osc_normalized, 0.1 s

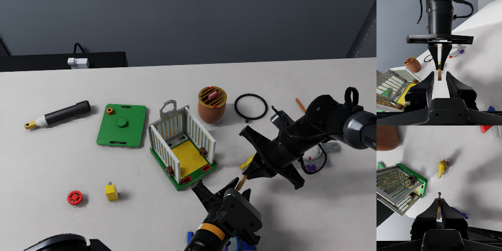R 322 -142 79, 3 51 -86, -60 -68 -42, 7. L 278 -110 85, 80 -53 -28, -60 -68 -43, 27. Camera -8 16 719, 59 -4 -81, -6 -100 0

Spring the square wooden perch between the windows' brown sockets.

[0.000, 0.000, 0.000, 0.000, 0.000, 0.000, 1.00, 0.015, -0.008, -0.005, 0.000, 0.000, 0.000, 0.47]
